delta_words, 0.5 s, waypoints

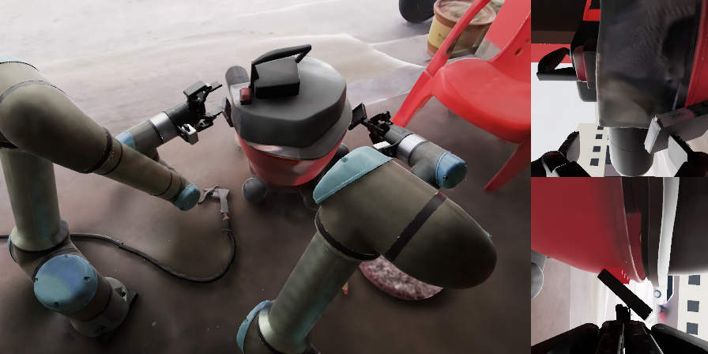R 302 721 724, -40 31 86, -13 -95 29, 0. L -127 656 761, 76 -1 65, 0 100 0, 87. Camera 975, 0 81 59, 100 0 0

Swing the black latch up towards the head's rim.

R right 13 down 4 near 6 tipaway 0 L left 14 down 1 near 5 tipaway 0 open 1
